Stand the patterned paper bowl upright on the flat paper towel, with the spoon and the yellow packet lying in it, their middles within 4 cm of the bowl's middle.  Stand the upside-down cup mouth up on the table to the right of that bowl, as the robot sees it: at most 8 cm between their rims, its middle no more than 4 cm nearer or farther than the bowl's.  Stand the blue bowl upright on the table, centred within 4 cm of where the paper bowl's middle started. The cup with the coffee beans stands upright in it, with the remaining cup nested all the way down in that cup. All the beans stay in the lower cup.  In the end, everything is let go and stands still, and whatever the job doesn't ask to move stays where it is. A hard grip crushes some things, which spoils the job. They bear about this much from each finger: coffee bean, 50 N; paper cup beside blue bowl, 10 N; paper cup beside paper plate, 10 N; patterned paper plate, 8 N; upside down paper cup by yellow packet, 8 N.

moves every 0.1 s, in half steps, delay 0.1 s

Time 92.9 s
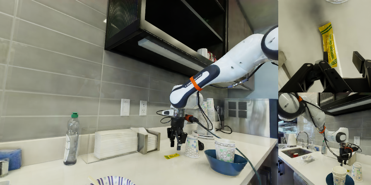C495 R553561447498600502547503412044e611453348

R492514521494488497500
R491502513494494501500
R493494507496496500500
R492492505
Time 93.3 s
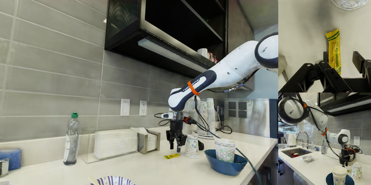C495 R553565450500600502553501415044e610457352

R494494503
R494494501
R494496501
R494496501
R494496501
R494496501
R494496501
R494496501
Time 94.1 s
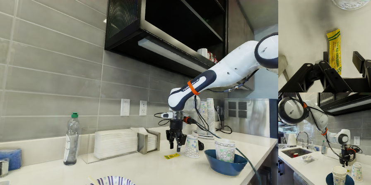C495 R553564450500600501553501415044e610457352

R494498503
R496500502
hold
hold
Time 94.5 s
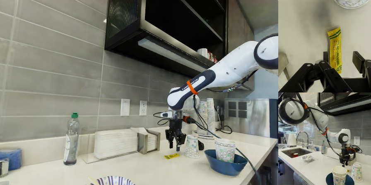C495 R552564450500600501554500416044e610458352

hold
hold
hold
hold
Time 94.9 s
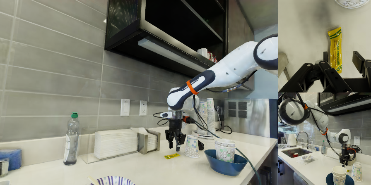C495 R552564450500600500554500416044e609458352

hold
hold
hold
hold
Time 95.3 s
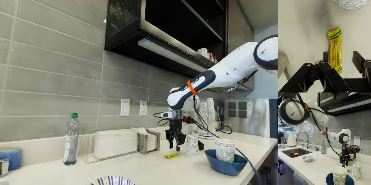C495 R552564450500600500554500416044e610458353

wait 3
R500506502498494500500
R499510506498488500500
R499514508498484500500
R499516508500488500500
R499520506500494500500
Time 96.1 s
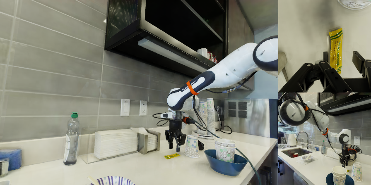C495 R552565450500600499557499418044e610459353

R499518506
R499518506
R499518506
R499518506
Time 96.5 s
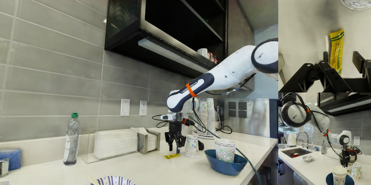C495 R552568450500600498559498419044e609461354

R497518508
R497520508
R497518510
R495518511
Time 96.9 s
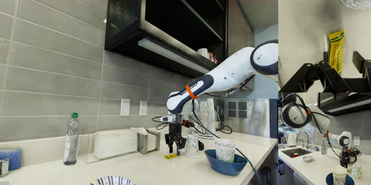C495 R553570450501600497559497419044e609462355

R495518513506498503500
R495518513506498503500
R497516512506498501500
R497514510
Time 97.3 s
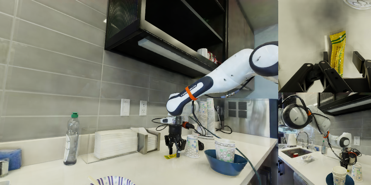C495 R553572450500600497560497420044e609463356

R497512510
R497510510506500501500
R497510510506500501500
R497512510506500501500
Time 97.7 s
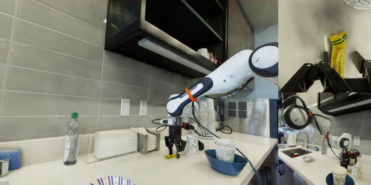C495 R553573450500600497560497420044e609463356

R497514510
R497516510
R497518510
R497520510
R497520510
R497520510
R497520510
R497520510506500501460
R500500500500500500460
R500500500500500500460
R504502496498500498468
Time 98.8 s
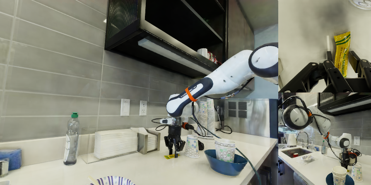C495 R552573451499600499560499420028e609464356

R504504496498500498476
R504504496498500498476
R498492484497510494476
R493482473499520492490
R468466431498536486490
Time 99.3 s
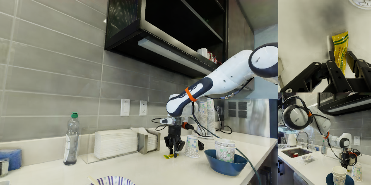C495 R551573451499600499559499419024e608463356

R448450393500548482490
R429436355502552478490
R427426331503552475490
R434424320503552473490
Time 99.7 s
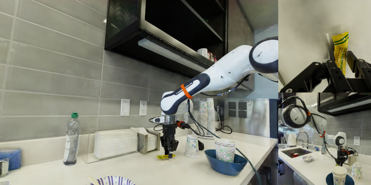C495 R540570439503600496541495409024e604461351

R444424321503552473490
R452428326505554475490
R455432332505554475490
R453434334507554477490
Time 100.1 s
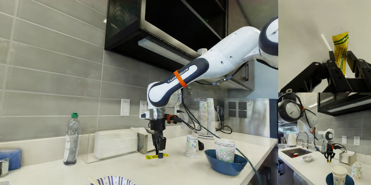C495 R526562416511599493521491403024e598454341

R449436335505552477490
R441440336505552477490
R435444336505554477490
R423454338504554479490
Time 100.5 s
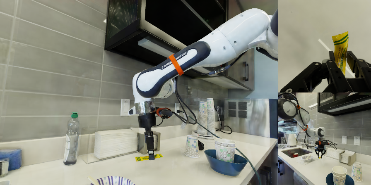C495 R513554388520597490493491401024e593450330

R412464341504556479490
R405484354504556481490
R401502368504556479490
R418528400504552479490
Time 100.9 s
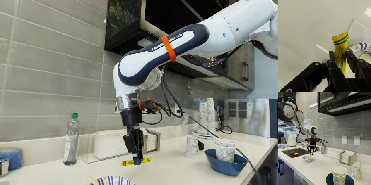C495 R500550364525596485468494405024e587451324

R433544427502550482490
R460548462502536486490
R479544488501524490490
R492522501501516494490
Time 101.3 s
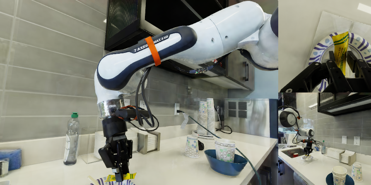C495 R490557352529594480450497413024e578459323

R498504502502512496490
R500490502504508496490
R502484500504508498490
R502486500504506496490
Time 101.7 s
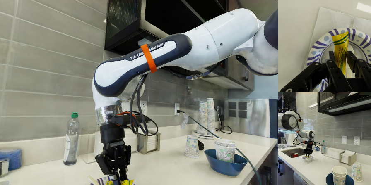C495 R489560352529593479448497415024e577462324

R504488500504506496490
R506488497504506496490
R506490497504506496490
R506490497504506496490
R506490497504506496490
R506490497504506496490
R506490497502506496490
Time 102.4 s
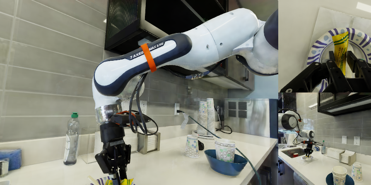C495 R489560352529593479447498415024e576462323

R504492498
R502494498
R502496500
hold
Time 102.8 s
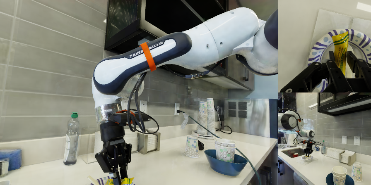C495 R489559352530593479445499416024e576462323

hold
hold
hold
R502504498
R502512498
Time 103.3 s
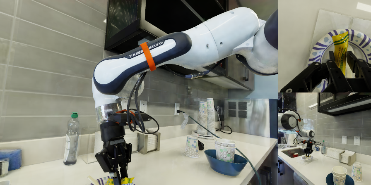C495 R489559352530593479445499416024e576462323

R504522498502498500490
R506532497
R506538497
R504542500
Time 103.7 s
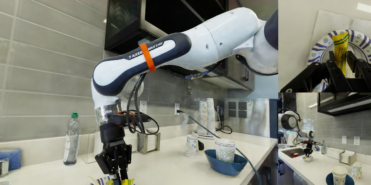C495 R490560351531593479445499416024e576463323

R502538502
R500534502
R500526502
R498518502
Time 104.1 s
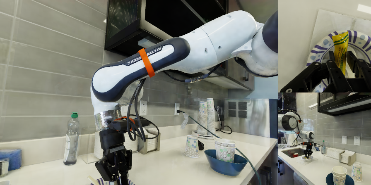C495 R491563351532592479445500416024e575464323

R498514504504498504514
R498512504504500504510
R498512504504500504510
R498512504
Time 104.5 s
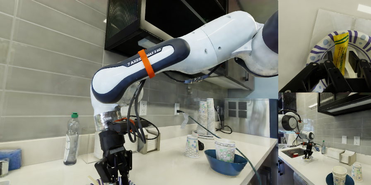C495 R491564351532592479445500416032e575464323

R495496507505498506500
R493478509505496508500
R495460509512492519540
R495442509517486528540
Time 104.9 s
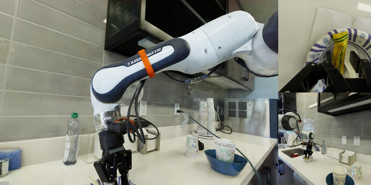C495 R489564351530593480445499417035e576463323

R522438520517478526540
R553440526516472518533
R599446553508464501524
R632452578501458488515
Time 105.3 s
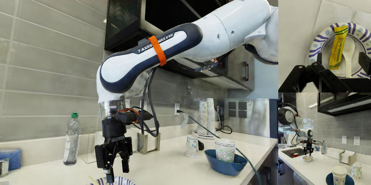C495 R489556354521597488451500413068e581455320

R654456599493456473506
R665456610488454463500
R666458612485454457500
R655458611487454453500
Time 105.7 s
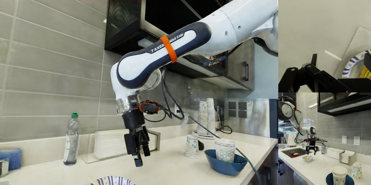C495 R509550369535593491468503405078e587450322

R648460614489456453500
R638464617490456451500
R634470622490456451500
R633476624492456449500
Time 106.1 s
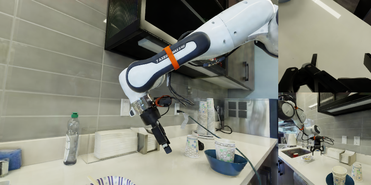C495 R533543385558581497489505401078e588451325

R629478630494458448500
R628478633496458448500
R621482641500458448500
R615484646500456448500
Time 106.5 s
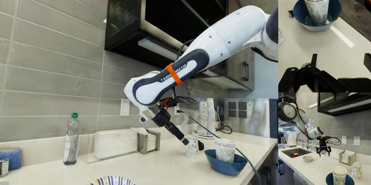C495 R553539405576564510509505401078e587453329

R600492656504456445500
R583502664504456447500
R560514672508454449500
R544522676509454451500
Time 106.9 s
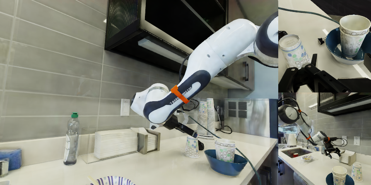C495 R569535428587540529529505405078e586458332

R530532662511456453500
R522538646511460454500
R512542607508466463500
R503542576507472469500
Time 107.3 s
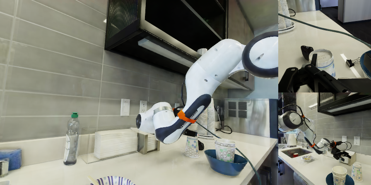C495 R576537450586515548548504413078e582466337

R495534545502482482500
R491522525499488492500
R488514515498492498500
R487508513498492500500
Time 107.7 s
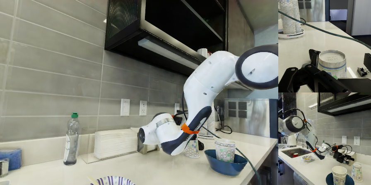C495 R577541456584505555555501416078e580472339

R489510513498494500500
R491512511496494500500
R493514511496494500500
R493514511496494500500
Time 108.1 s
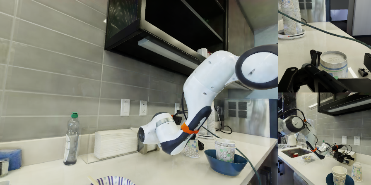C495 R577540456583504555555501417078e580472339

R493514511496494500500
R493514511496494500500
R493514511496494500500
R495512509496494498500
R499512506
R502510504
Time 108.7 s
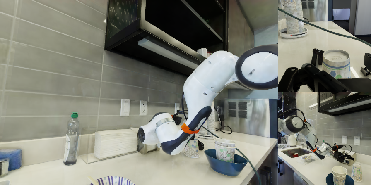C495 R575541457582505557557501418078e580472339

R504508502
R504506502
R504504502
R504504500
R504504500
R504504500
R504504500
R504504500
R504504500
R504504500
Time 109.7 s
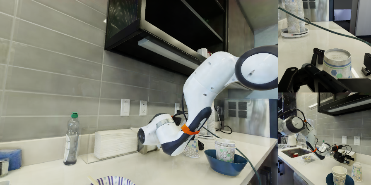C495 R575542457582505558558500418078e580472339

R504502500
hold
hold
hold
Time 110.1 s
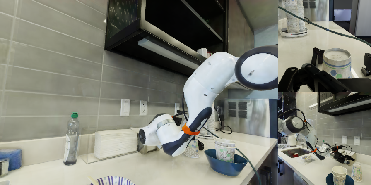C495 R576542458582505558558499418078e580472339

hold
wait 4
R504498502
R509500505
R513502507
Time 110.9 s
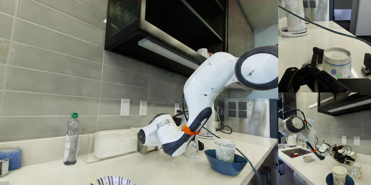C495 R576543458582505558558499418078e580472340

R515504508
R515508508
R513508509
R513510509
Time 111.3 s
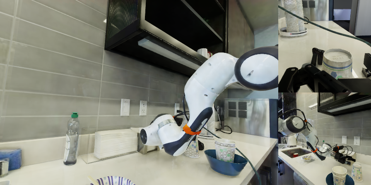C495 R578543459582505557557499418078e581472340

R513510509
R511510509
R513512509
R513512509
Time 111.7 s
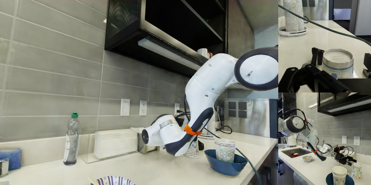C495 R580544460582506557557498418078e582472341

R513512509
R513512511
R513512513
R513512511
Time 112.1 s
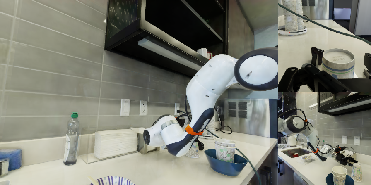C495 R581545461582506557557498418078e582472342

R513512513
R513512513
R513512513
R513514513506500501500
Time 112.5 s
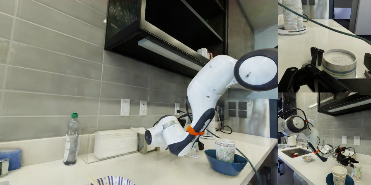C495 R584546462582507557557497418078e583472343

R513514513506500501500
R511514513506500501500
R511516513506500501500
R514518515508500499500
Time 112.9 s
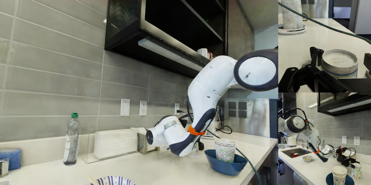C495 R585547463582507557557497418078e584472344

R510516513508500499500
R507518511508500499490
R503516510508498499490
R501518510508498499492
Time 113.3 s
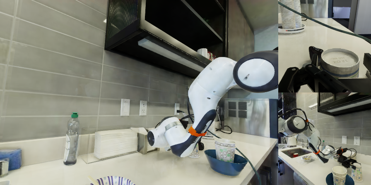C495 R587548464582507556557497418077e584473344

R499518510506498501500
R501522508506500501500
R501524508508500501500
R501520508508500499500
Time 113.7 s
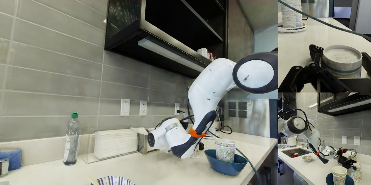C495 R587550464582507557557497418069e584474345

R499522508508500499500
R499524508508500501500
R497524510508500501500
R497526510508500501500
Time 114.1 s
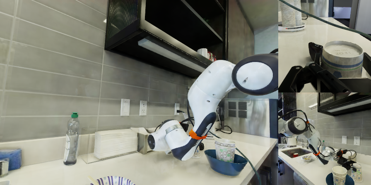C495 R587552464582507557557497418069e583475345

R497526510506500501500
R495528513506500501500
R495528513508500501500
R495526513508502501500
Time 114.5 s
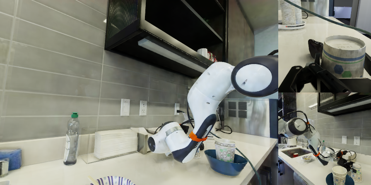C495 R588554464582507557558497418069e583476345

R495528513508502501500
R500500500500500500500
R500500500
hold
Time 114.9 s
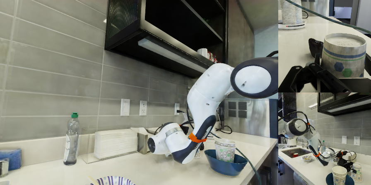C495 R588555464582507557558497418069e583476345

hold
R500490500
R500480500
R500460500
R502442498
R502436498
R503434494
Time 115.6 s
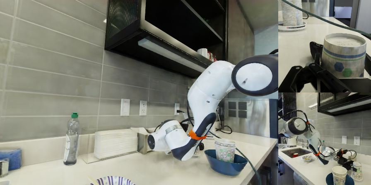C495 R587551465582508557558497418069e584474345

R503448492
R503462492
R503476492
R503486492
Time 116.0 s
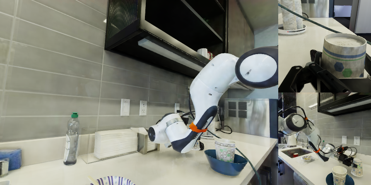C495 R587544465582509557557497418069e585470344

R501490492
R499492492
R499490494
R499490494
